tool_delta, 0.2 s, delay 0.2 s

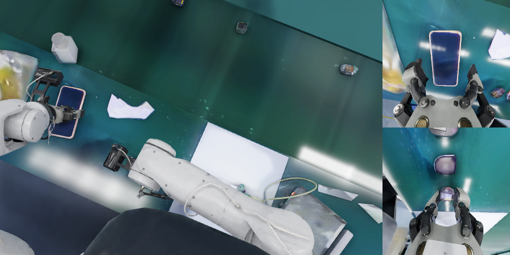R -115 1027 128, -13 99 6, 42 0 91, 33. L -376 1008 311, 8 91 42, 98 0 -19, 100. Camera 1047, 0 97 25, 100 0 0

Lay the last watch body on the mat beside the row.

R501497505500500499514 L500500500500500500501
